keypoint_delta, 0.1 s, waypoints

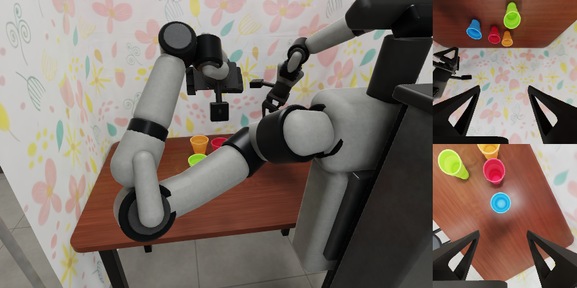R 194 365 829, -28 95 14, 41 -2 91, 89. L -12 205 633, -12 63 77, -99 -1 -15, 89. Camera 586, 0 51 86, 100 0 0

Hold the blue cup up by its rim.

R471532504497502514504494510
